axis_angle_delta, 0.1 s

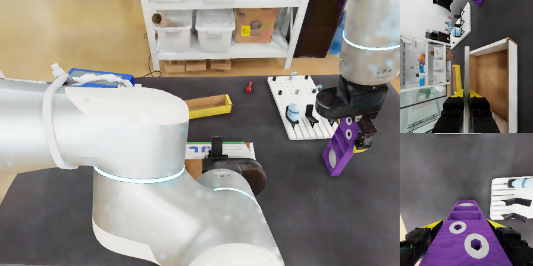R 573 -326 130, -1 -24 -97, 100 -1 -1, 82. L 524 6 122, 83 -1 -56, -56 1 -83, 8. Camera 173 35 595, 67 0 -75, -1 -100 -1

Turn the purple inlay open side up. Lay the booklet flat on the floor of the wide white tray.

right position: 0.2 0.7 0.0; rotation: -1.00 -0.04 0.05 10.0; gripper: 8.3
left position: -0.1 -0.3 0.3; rotation: -0.73 -0.36 -0.57 0.5; gripper: 0.0
